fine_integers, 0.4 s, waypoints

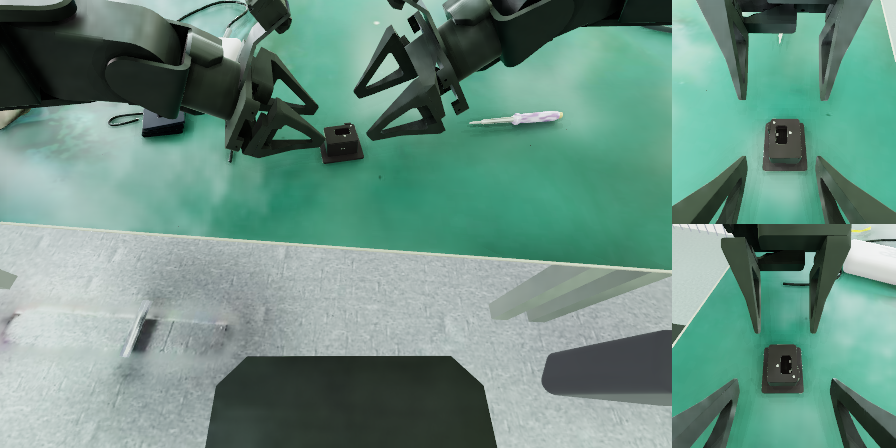R 510 -15 57, -13 80 -59, 99 16 1, 71. L 499 56 47, 14 -82 -55, -99 -17 0, 53. Base. Camera 218 25 292, 50 1 -86, 0 -100 -1
51010,-1452,5678,-14931,-17672,-7694,7124,49948,5639,4670,17828,-15032,9580,5319,0,0,0

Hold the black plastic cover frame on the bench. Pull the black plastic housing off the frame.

51105,-1234,5314,-14874,-17788,-7642,7102,49930,5605,4656,17812,-15039,9573,5292,0,1,2
